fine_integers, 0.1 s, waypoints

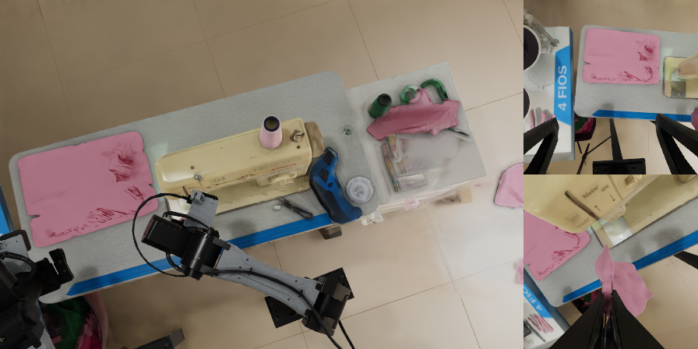R 237 -20 220, 31 12 -94, -56 -78 -28, 8. L 276 271 317, 49 -1 -87, 1 -100 2, 98. Camera 95 -140 1487, 16 -6 -99, -36 -93 0
23693,-2006,21998,-27546,9221,-3817,839,27608,27092,31718,30274,165,7886,9820

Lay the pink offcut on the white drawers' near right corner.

23584,-4309,21831,-27697,8733,-3713,0,27607,27089,31723,30273,163,7888,9820
